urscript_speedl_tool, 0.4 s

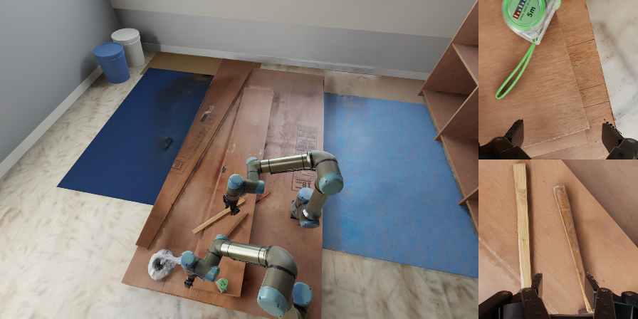R -57 1430 782, -13 99 -3, 58 5 -81, 52. L -248 1583 440, 0 100 0, -46 0 -89, 88. Camera 1669, 0 77 64, 100 0 0

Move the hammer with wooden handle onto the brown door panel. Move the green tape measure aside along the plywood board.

speedl(in_tool([-0.041, 0.025, 0.034, -0.03, 0.04, -0.15]), a=5) # right
rq_move(105) # right
speedl(in_tool([0.032, -0.013, -0.005, 0.00, 0.00, 0.16]), a=5) # left
rq_move(0) # left
